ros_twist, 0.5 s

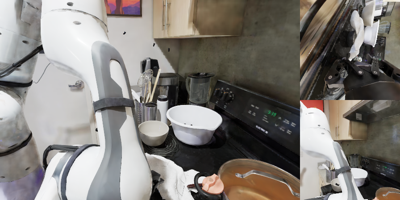R 374 -170 71, 73 46 -50, 43 25 87, 74. Camera 230 -491 492, 33 88 -34, 93 -36 0

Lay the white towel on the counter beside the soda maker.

twist: {linear: {x: 0.000, y: -0.001, z: 0.003}, angular: {x: 0.00, y: 0.00, z: 0.00}}
gripper: {position: 0.074}
